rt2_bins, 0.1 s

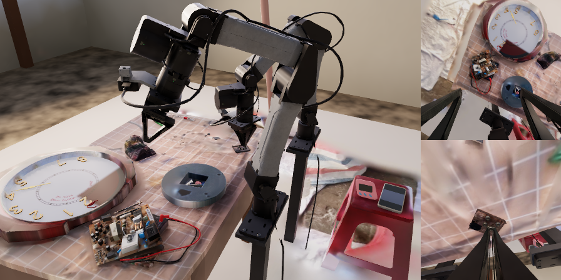R 177 -57 30, -1 1 -100, -34 -94 0, 7. L 222 394 296, 41 20 -89, 47 -88 2, 98. Camera -200 939 644, 39 -77 -50, -89 -45 -1

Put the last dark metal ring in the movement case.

0 128 127 124 128 128 128 245 128 128 128 128 128 128 0
